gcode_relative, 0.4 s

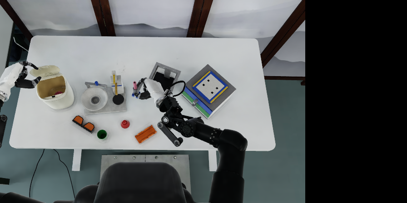R 505 23 145, 13 93 -34, 99 -13 1, 21, tips -55 126 176, -62 173 194, -61 125 142, -81 131 131, -100 135 121. L 518 397 279, 42 -76 -50, 91 31 29, 29, tips 44 109 194, 51 167 207, 49 121 147, 71 121 140, 92 120 134. Camera 59 -41 1165, 36 -1 -93, 0 -100 1

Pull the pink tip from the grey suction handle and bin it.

T1 G91 G1 X0.3 Y0.3 Z0.4 A-0.1 B0.1 C0.1 S0.3
T2 G91 G1 X7.2 Y-74.7 Z-13.6 A-0.9 B1.4 C-6.9 S35.1
